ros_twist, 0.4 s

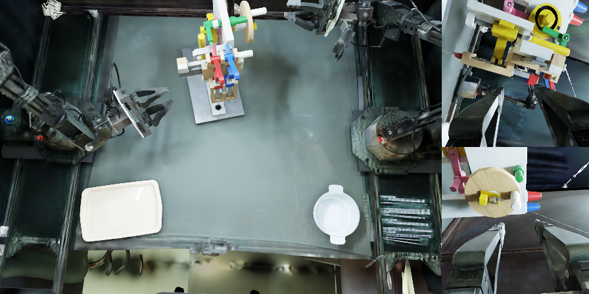R 240 -147 277, -5 100 -1, -1 1 100, 36. L 45 148 187, 57 -82 0, 30 21 93, 36. Camera -303 -5 972, 27 2 -96, 4 -100 -1

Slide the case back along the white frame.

finished: true
